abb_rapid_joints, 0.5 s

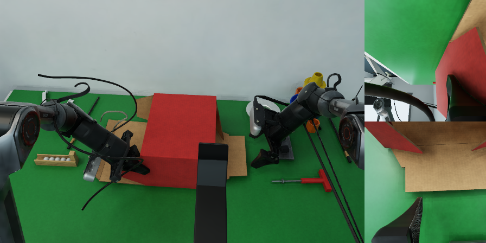R joints 5 126 -88 36 58 -102, 423 -163 43, 3 49 -87, 100 -5 1, 100. L joints -2 109 -59 -56 59 -55, 312 130 77, -3 -70 -71, 100 -4 -1, 3. Camera -196 11 752, 71 3 -70, 5 -100 0
T_ROB_R: MoveAbsJ [4.5,125.6,-88.0,35.9,57.7,-102.4], vmax, fine, tool0;
T_ROB_R: g_MoveTo 99.8;
T_ROB_L: MoveAbsJ [-1.8,108.9,-58.6,-55.6,58.9,-54.8], vmax, fine, tool0;
T_ROB_L: g_MoveTo 2.6;

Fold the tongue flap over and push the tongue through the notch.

T_ROB_R: MoveAbsJ [4.7,126.1,-87.1,36.3,56.6,-103.0], vmax, fine, tool0;
T_ROB_L: MoveAbsJ [-1.7,108.9,-58.5,-55.6,58.5,-55.1], vmax, fine, tool0;
T_ROB_L: g_MoveTo 0.0;
